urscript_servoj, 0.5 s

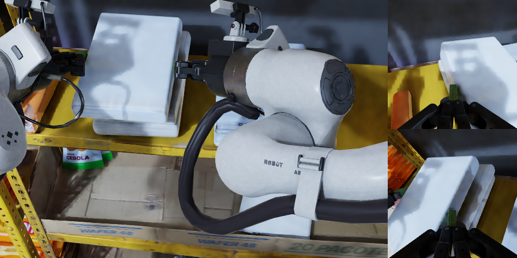R joints 87 -22 -54 -135 -3 183 14, 557 37 485, 63 63 -46, 45 -78 -44, 0. L joints -46 -33 35 -144 -17 175 31, 579 218 490, 78 -40 -48, -38 -91 14, 0. Camera -125 -9 1078, 67 2 -74, 2 -100 -1
servoj([1.5126, -0.3922, -0.9453, -2.3609, -0.0464, 3.1941, 0.2472]) # right
rq_move(255) # right
servoj([-0.8067, -0.5742, 0.6168, -2.5103, -0.2889, 3.0596, 0.5402]) # left
rq_move(255) # left

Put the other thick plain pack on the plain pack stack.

servoj([1.7852, -0.3892, -1.2186, -2.2313, 0.0146, 3.1281, 0.1736]) # right
rq_move(254) # right
servoj([-0.8817, -0.3984, 0.6509, -2.3709, -0.3319, 3.0350, 0.4997]) # left
rq_move(254) # left
